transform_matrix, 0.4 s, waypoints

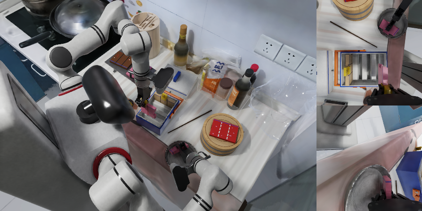R 275 -111 29, 6 67 -74, 6 74 67, 12. L 224 91 163, 0 0 -100, -88 -47 0, 19. Camera 9 -397 978, 27 46 -84, 86 -50 0
right matrix: -0.996 0.064 0.056 0.275 0.085 0.737 0.671 -0.111 0.002 0.673 -0.739 0.029; gripper: 0.012
left matrix: 0.469 -0.883 0.001 0.224 -0.883 -0.469 -0.002 0.091 0.002 0.000 -1.000 0.163; gripper: 0.019

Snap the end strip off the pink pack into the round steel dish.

right matrix: -0.996 0.062 0.058 0.274 0.085 0.741 0.666 -0.113 -0.002 0.669 -0.743 0.028; gripper: 0.022
left matrix: 0.469 -0.883 0.001 0.224 -0.883 -0.469 -0.002 0.091 0.003 0.000 -1.000 0.163; gripper: 0.000
